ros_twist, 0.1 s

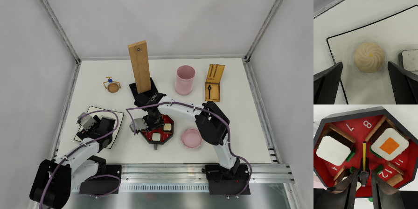R 222 31 69, -12 19 -98, 85 52 -1, 20. L 197 375 59, 49 73 -47, 82 -57 -3, 77. Camera -160 2 970, 49 3 -87, 0 -100 -3

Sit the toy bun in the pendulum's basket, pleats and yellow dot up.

right_twist: {linear: {x: 0.000, y: 0.000, z: 0.000}, angular: {x: 0.00, y: 0.00, z: 0.00}}
right_gripper: {position: 0.000}
left_twist: {linear: {x: 0.009, y: 0.018, z: -0.021}, angular: {x: -0.03, y: -0.01, z: -0.01}}
left_gripper: {position: 0.078}
